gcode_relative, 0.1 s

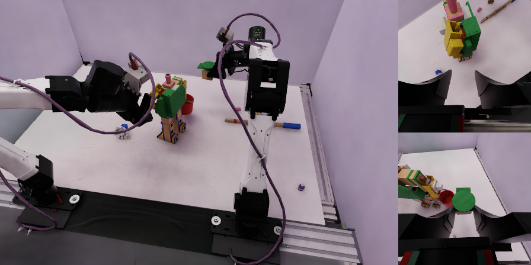R 505 -136 203, 21 94 -28, 98 -20 4, 47. L 234 44 199, 73 -45 -51, -56 -83 -8, 61. Camera -346 -219 727, 70 11 -71, 15 -99 0

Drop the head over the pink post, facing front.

T1 G91 G1 X-5.1 Y2.9 Z13.3 A0.2 B0.1 C-0.2 S32.7
T2 G91 G1 X-3.4 Y0.2 Z-9.1 A-0.3 B-1.0 C1.1 S62.1
